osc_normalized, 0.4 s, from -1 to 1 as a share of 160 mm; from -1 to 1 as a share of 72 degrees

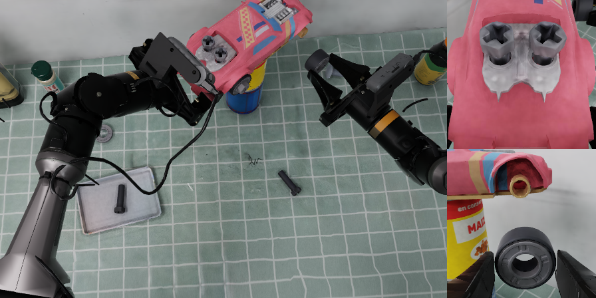R 478 -166 184, 82 57 -6, 57 -82 -4, 43. L 454 60 247, 44 -62 -64, -81 -58 0, 93. Camera 91 49 953, 32 -3 -95, -10 -100 0

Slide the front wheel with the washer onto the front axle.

[0.021, 0.019, 0.007, 0.000, -0.006, 0.006, 0.35, 0.000, 0.000, 0.000, 0.000, 0.000, 0.000, -0.65]
